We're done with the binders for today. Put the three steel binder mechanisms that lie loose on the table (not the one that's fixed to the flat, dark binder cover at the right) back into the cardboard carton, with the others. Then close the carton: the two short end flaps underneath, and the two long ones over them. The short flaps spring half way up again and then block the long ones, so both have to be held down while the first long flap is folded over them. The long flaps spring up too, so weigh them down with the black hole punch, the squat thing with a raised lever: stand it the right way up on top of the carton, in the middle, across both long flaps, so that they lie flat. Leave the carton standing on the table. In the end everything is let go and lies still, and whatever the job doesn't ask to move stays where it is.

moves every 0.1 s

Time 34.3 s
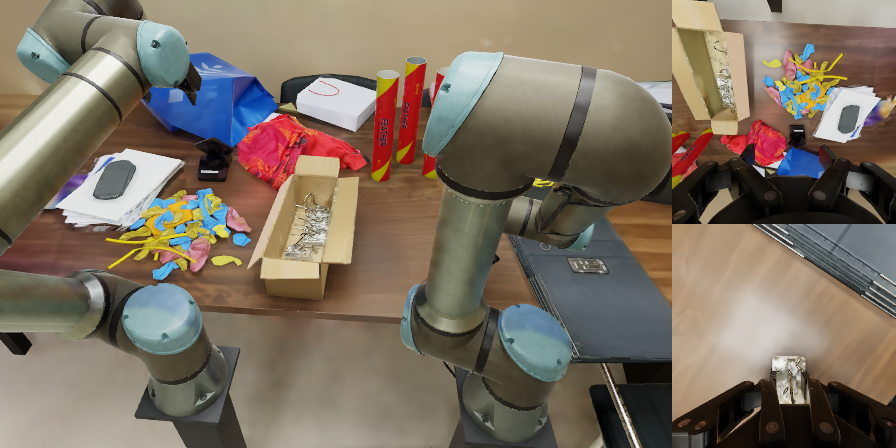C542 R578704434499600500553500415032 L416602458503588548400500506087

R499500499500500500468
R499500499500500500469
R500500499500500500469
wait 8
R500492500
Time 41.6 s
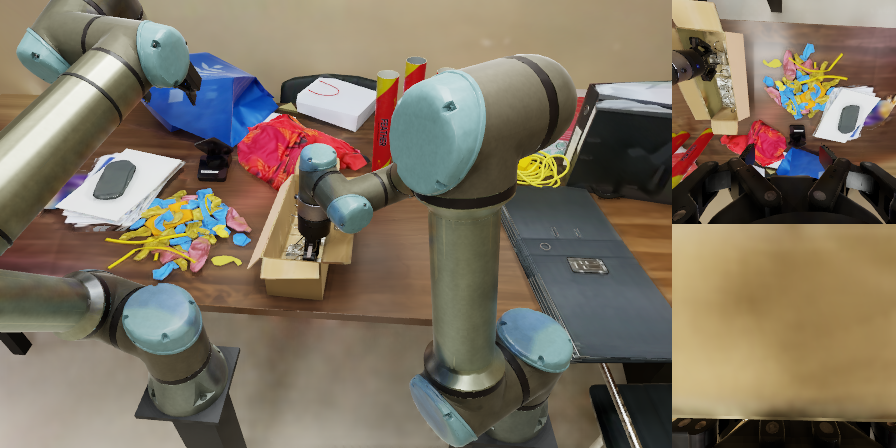C542 R483701437491600501488500401031 L416602458503588548400500506087

R501501499500500500517
R500501499500500500510
hold
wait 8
R500491500
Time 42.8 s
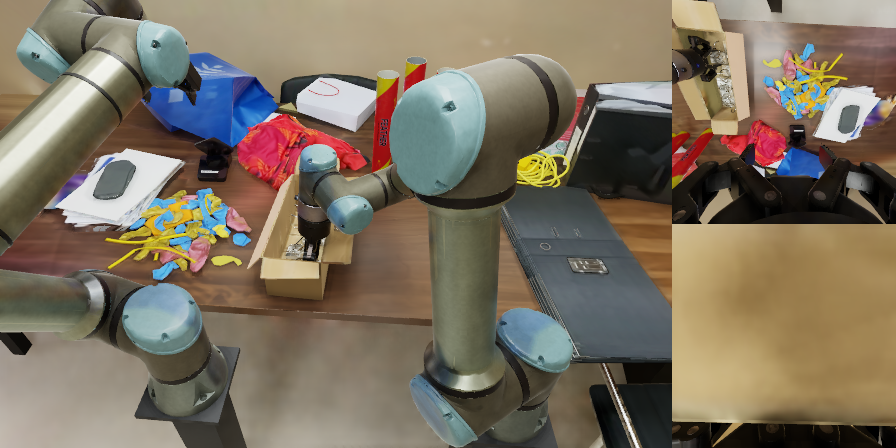C542 R483701436491600501488500401048 L416602458503588548400500506087

R500482500
R500464501
R500455501
R500443502
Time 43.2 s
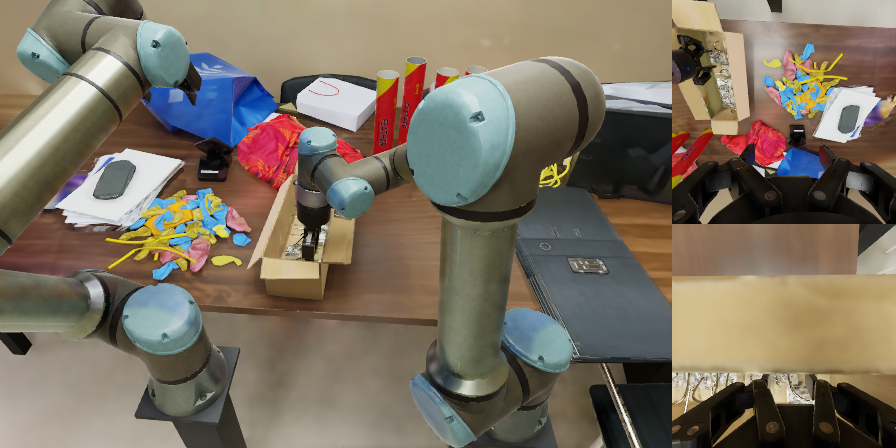C542 R483689436491600501488500401048 L416602458503588548400500506087

R500439501
R501438490503496497540
R502442478505493495540
R504450462508488492539
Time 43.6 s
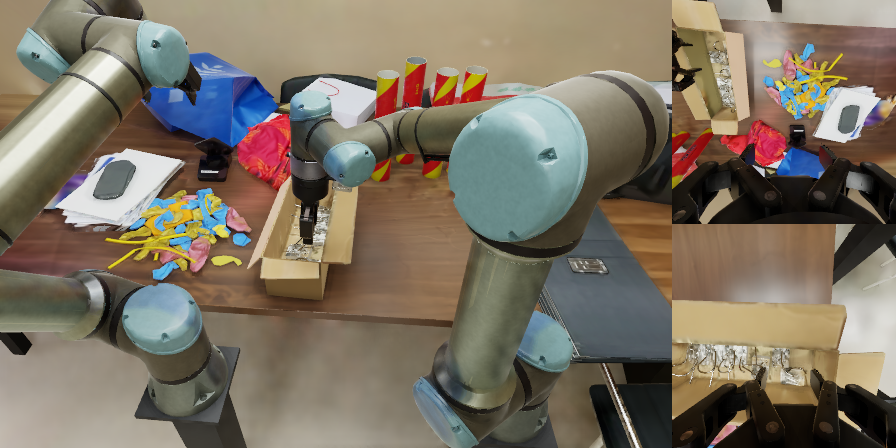C542 R484668431495600504494504400067 L416602458503588548400500506087

R505456457509487491527
R505460452510485489515
R505461452510485489500
R505460452510485489500
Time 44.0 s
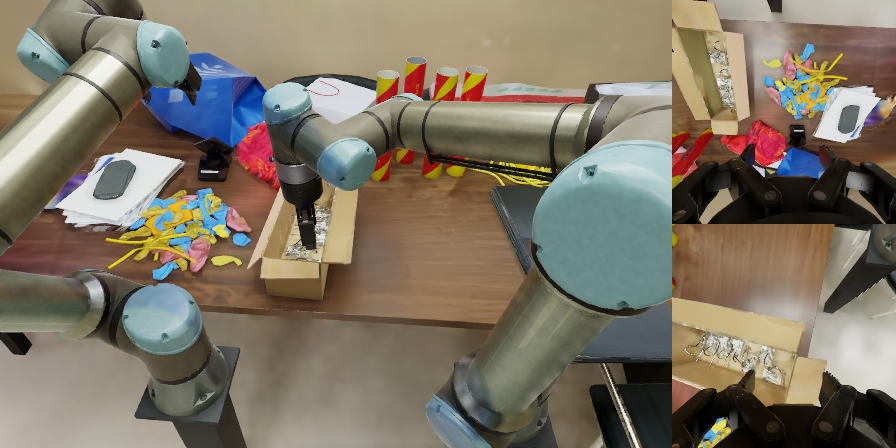C542 R485654414507598516513515402088 L416602458503588548400500506087

R506460452510485490500
R505460454510486490500
R505461455510486490500
R502475472506491494500
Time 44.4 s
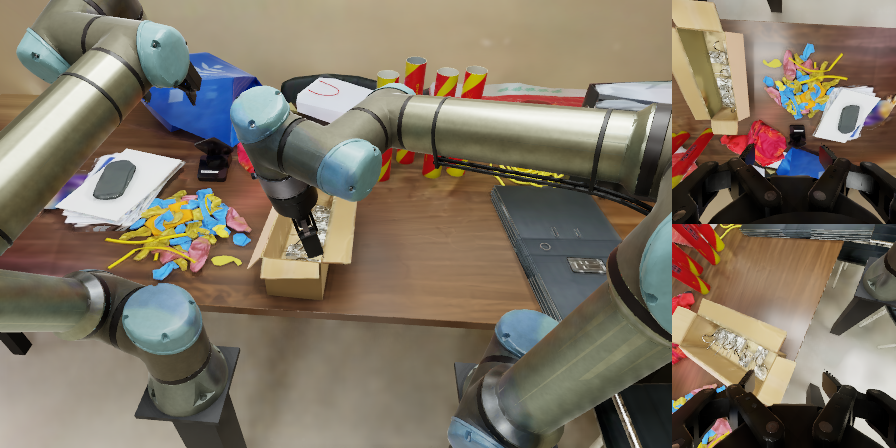C542 R487640397516594530533523408088 L416602458503588548400500506087

R501489488503496498500
hold
hold
hold
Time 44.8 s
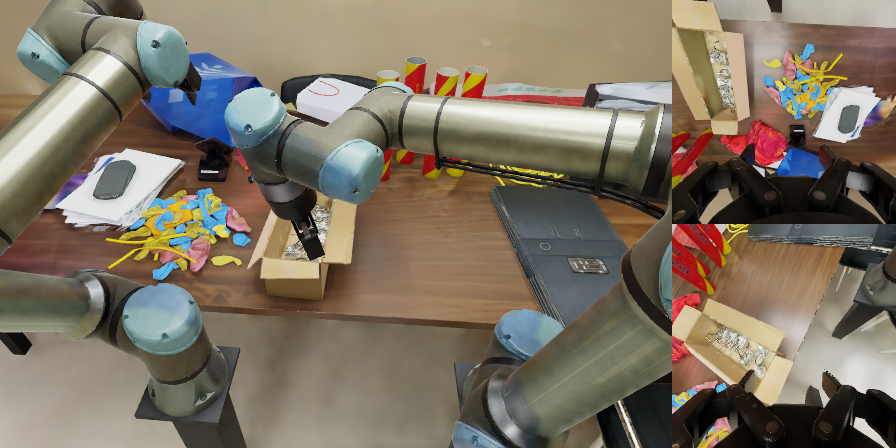C542 R487639396516594531534525409088 L416602458503588548400500506087

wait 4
R499503501501499499500
R496512503503496497500
R492525506506491494500
R489538508509486491500
R488546507512483489500
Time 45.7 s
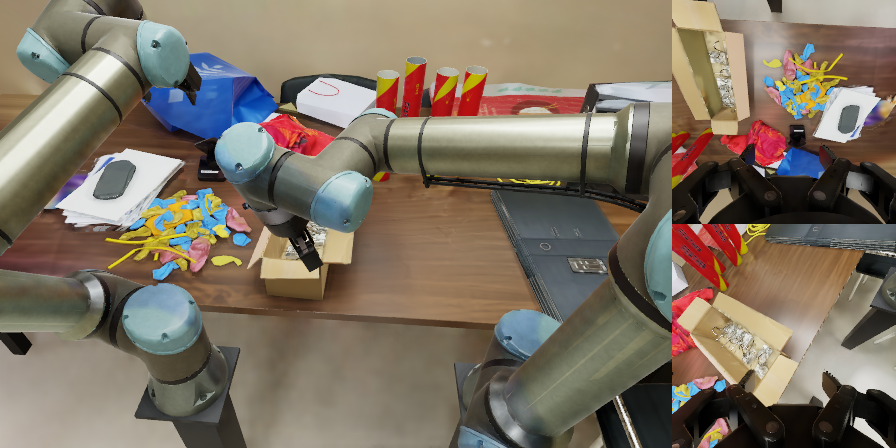C542 R485646398518590539544528415088 L416602458503588548400500506087

R488551504515480487500
R491552500517479485500
R495550495518478484500
R501545491518479485500
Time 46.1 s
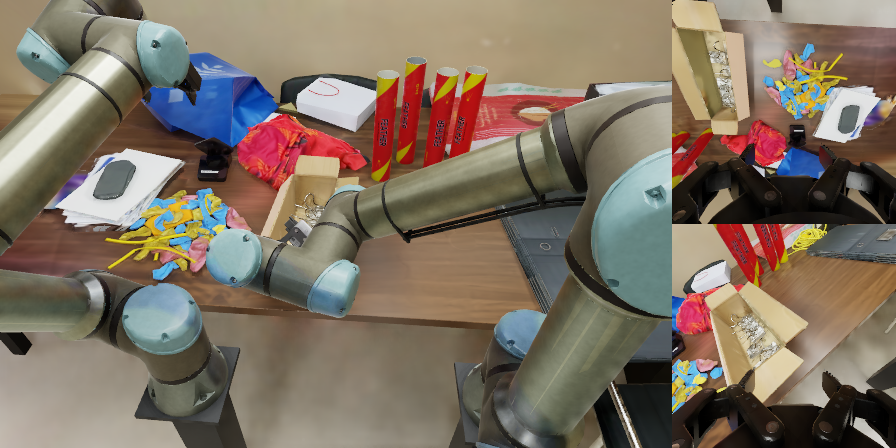C542 R481666398520574564572533439088 L416602458503588548400500506087

R506538488518479485500
R510530487517481486500
R512522486516484487500
R513515487513487490500
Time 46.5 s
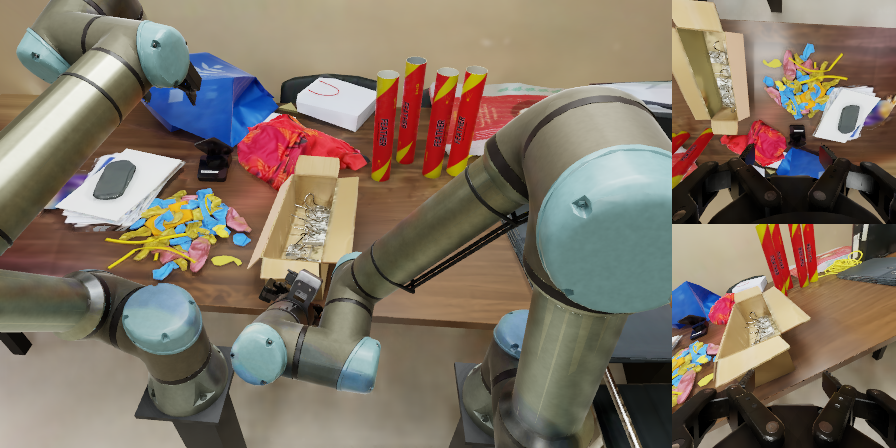C542 R485677393514556582589530465088 L416602458503588548400500506087

R512510489510490492500
R508506493506494495500
R503503497503497498500
hold
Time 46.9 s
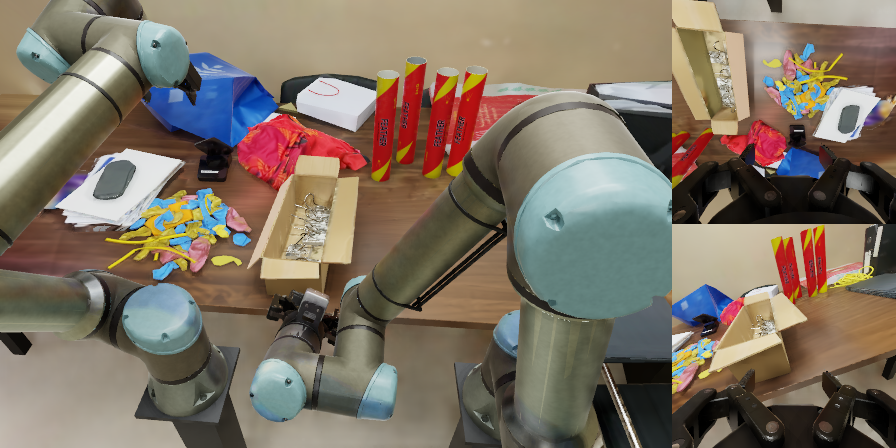C542 R487678391511549587593527474088 L416602458503588548400500506087

hold
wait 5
L501500501
L505500505497500500500
L512500511493501499500
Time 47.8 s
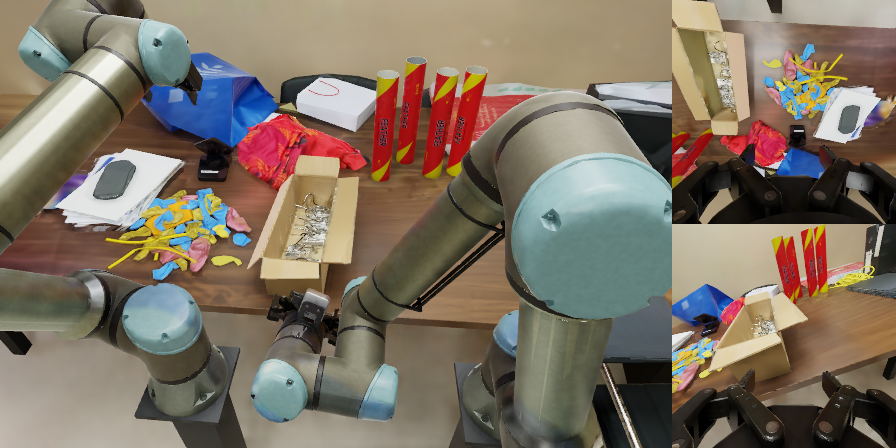C542 R487679391510549587593527474088 L417603459503589546400500506087

L519500517489502498500
L524502523487502497500
L528505528484502497500
L533508534482501497500
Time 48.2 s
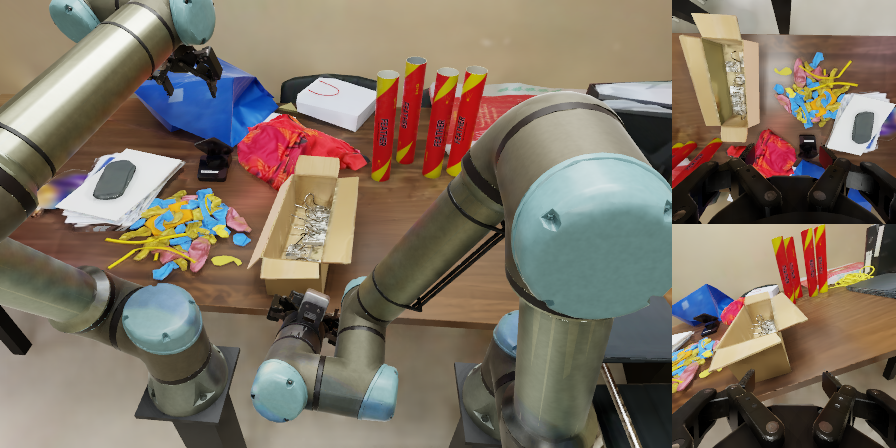C542 R487679391510549587593527474088 L426604468507595530400505508087

L536512538479501496500
L539517542478500495500
L540524545476499494500
L542530547475498494500
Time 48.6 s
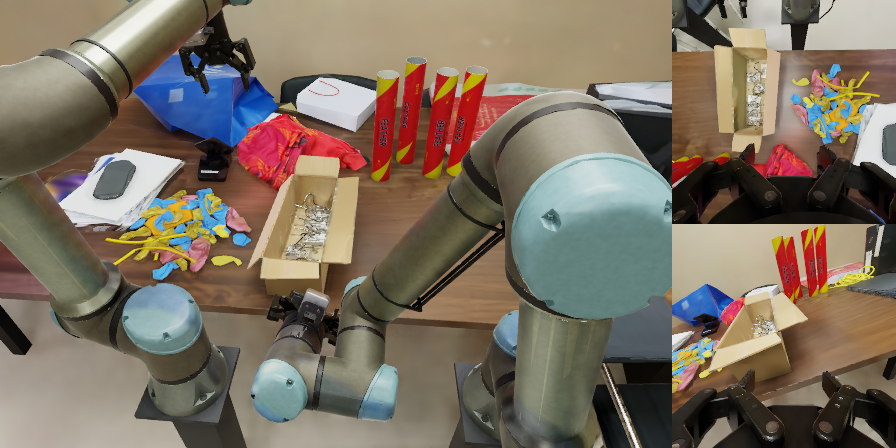C542 R487679391510549587593527474088 L441611483513599501401513506087

L542536549474497494500
L541541549474497494500
L539547548474495493500
L536552546474494493500
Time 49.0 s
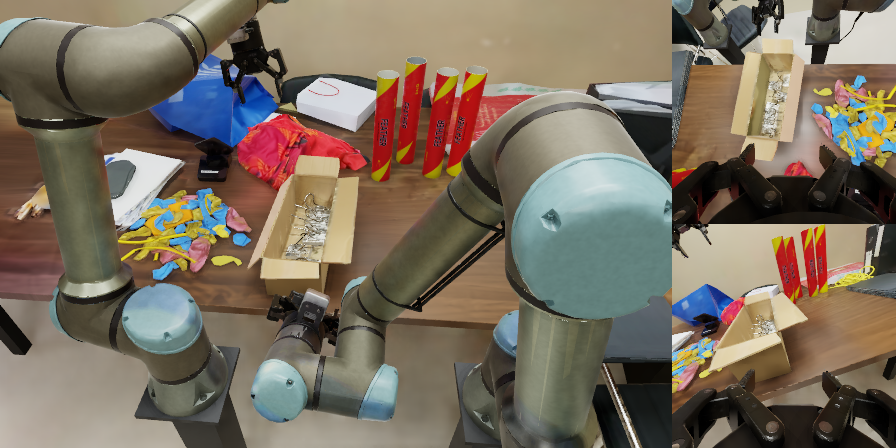C542 R487679391510549587593527474088 L456626500521593470402521495087

L533556543475493494500
L530558539477494494500
L527558534479493495500
L523556530480493495500
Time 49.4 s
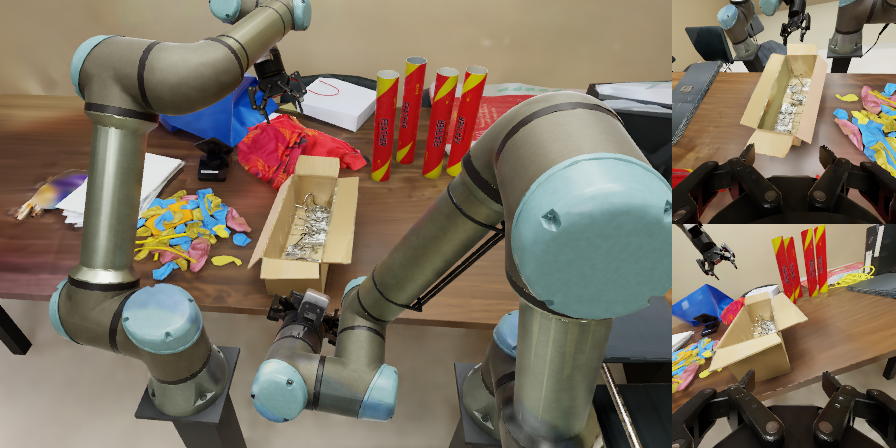C542 R487679391510549587593527474088 L466644512530581449405524483087

L519552525482493496500
L515547520485494496500
L511540515488495497500
L508530511491496498500
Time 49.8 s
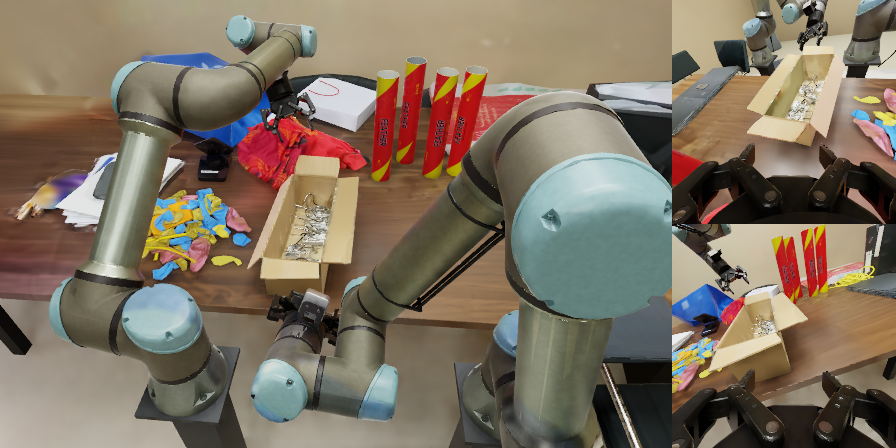C542 R487679391510549587593527474088 L473663521538567436408523469087

L505518507494497499500
L502508503
L500502501
hold
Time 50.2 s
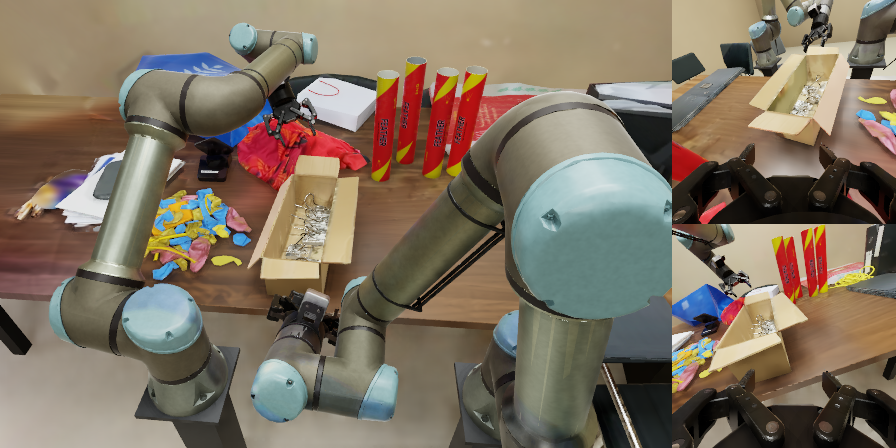C542 R487679391510549587593527474088 L473666522540564434408523467087

hold
hold
R501503505 L501504498500500500460
R501505511 L503507495500500500460
R501505510 L503505496500500500460
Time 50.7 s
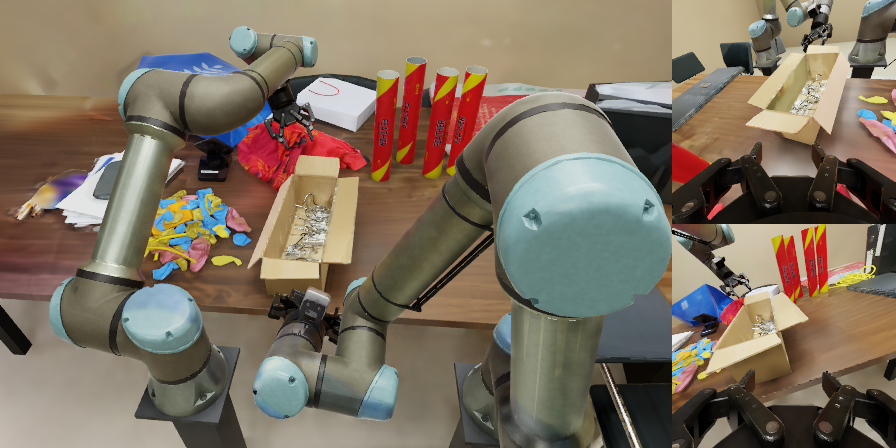C542 R487680393510549587593527474088 L474668521540564434408522467062

R501505509 L504502496501500500460
R501506510 L503502497501500500460
R501506509 L503503496500500500460
R501506509 L503502497500500500471
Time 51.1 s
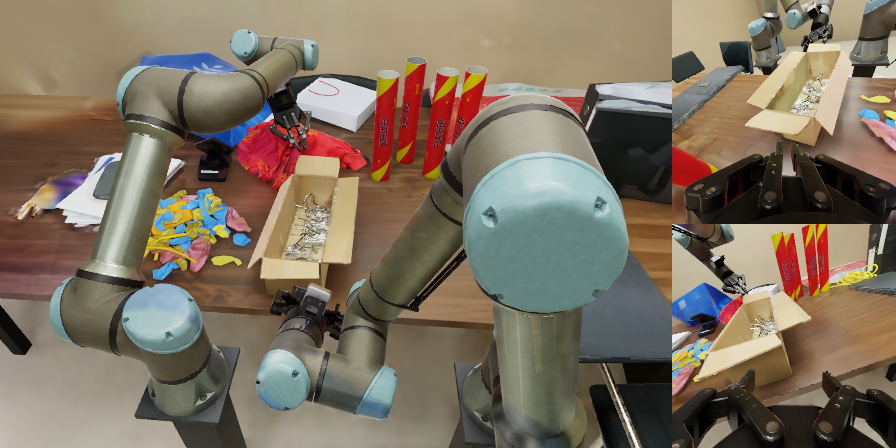C542 R488681396510549587593527474088 L474669520540564434409523466014

R501506510 L503503496500500500485
R501505509 L503503496
R501504510 L503501497
R502504511 L503501497
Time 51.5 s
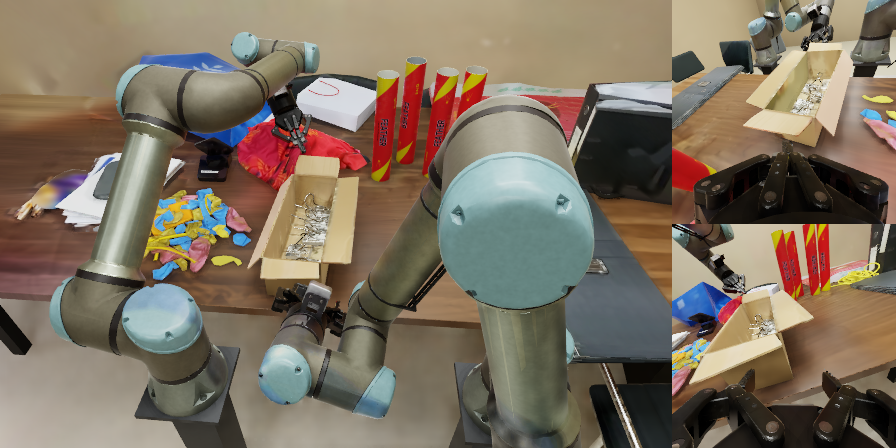C542 R488683400510549587593527474088 L475671519540564434409522466000

R503505514 L503502497
R501498509500502503500 L503502496
R500490506501504506500 L503503497
R499485503501505508500 L503503496
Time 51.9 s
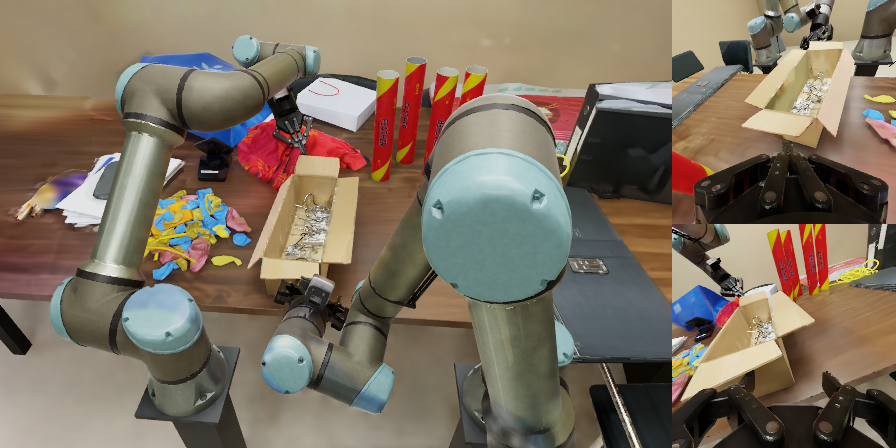C542 R489682403511549587591531472088 L476672518540564434409522466000

R499484506501505509500 L504503497
R498485508501505510500 L504503496
R498488507501504508500 L503502497
R498488506501504507500 L503502496
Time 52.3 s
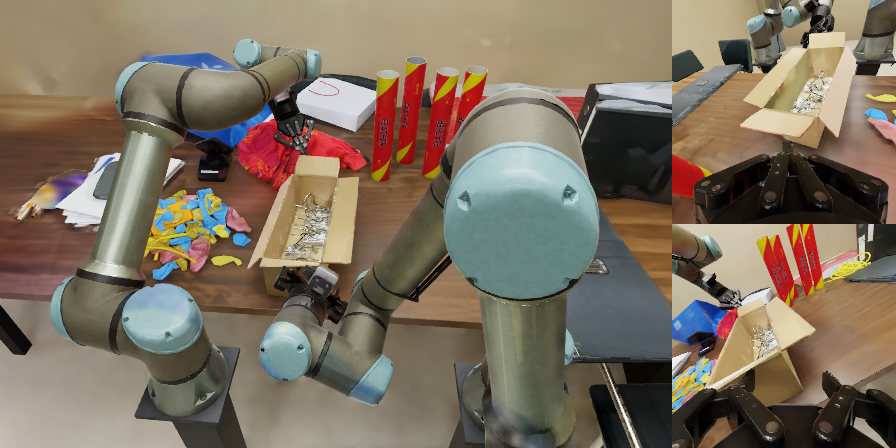C542 R488677405511549587585540467088 L477674516540564434409522466000

R499487505501504506500 L503501497
R499484507501504507500 L503502496
R499489510501503506500 L504503494
R500493514500502505500 L506505491
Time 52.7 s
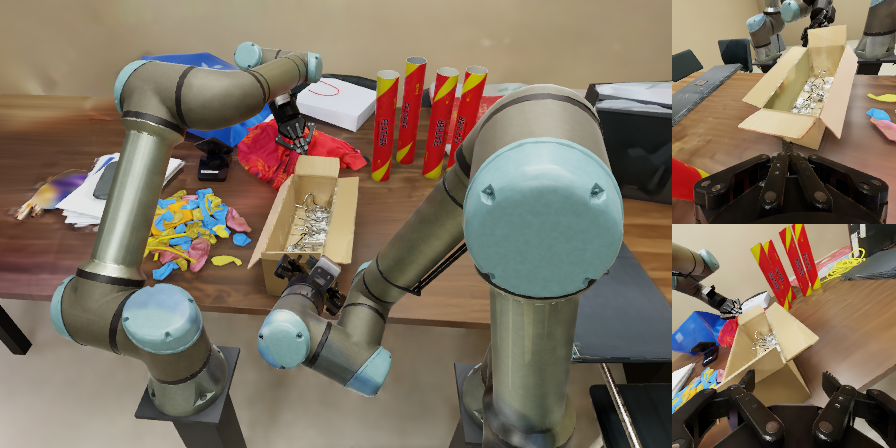C542 R488673408511548587581547464088 L478675515540564434409522466000

R500496516500502505500 L507505489
R500497512500502503500 L505503492
R501500510 L503495493
R500503510500501501500 L501488493
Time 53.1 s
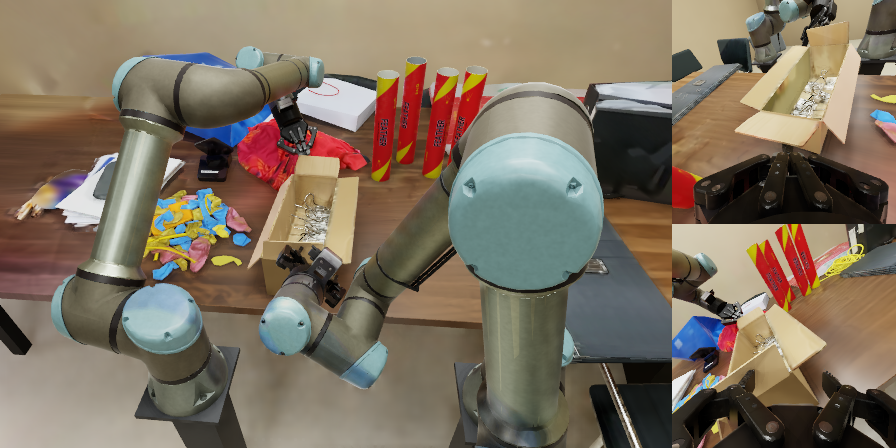C542 R488672413511549587578550462088 L479676512540564434409522466000

R501504512 L500484491
R501504512500501502500 L500484491
R501503509 L500487493
R501504508500499500500 L501488491
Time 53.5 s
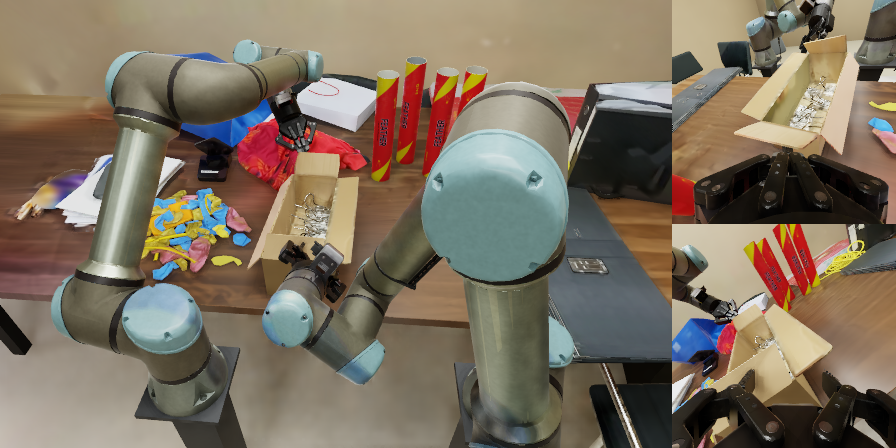C542 R489674416511549587577551462088 L479671509540564434409523466000

R501505507500498497500 L501489489
R502506508500498496500 L501488488
R502505506499498496500 L501489488
R502505506499498496500 L501490487
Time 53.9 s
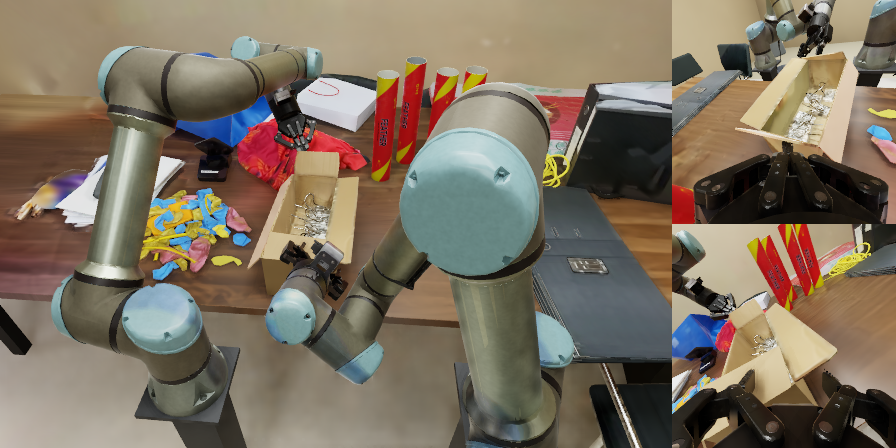C542 R490675419511548587580548464088 L479668505540564434409522466000

R502505505499498496500 L501490485
R501504503500499497500 L500493490
R501503502500498497500 L500496490
R501503502499497495500 L500498488501501501500
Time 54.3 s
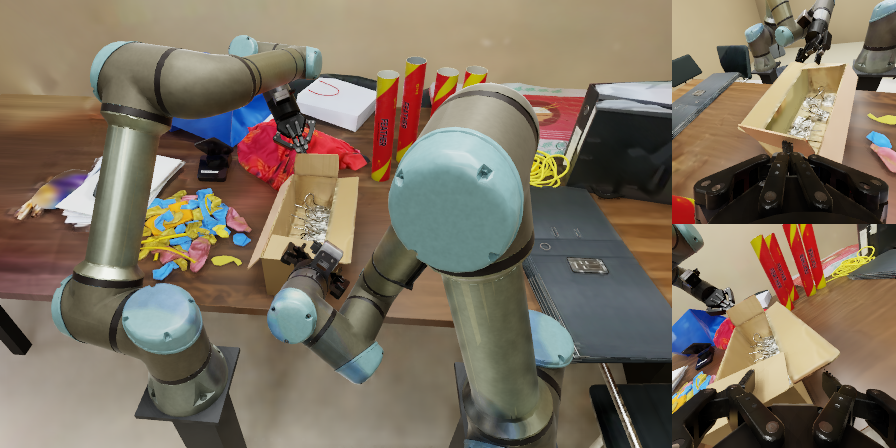C542 R490677420511548587583544465088 L478666501540564434409522466000

R502504503499496494500 L500498483502501501500
R501503502499498496500 L500498488
R501501502500498496500 L500500489
R500498501499497495500 L500502490501500500500
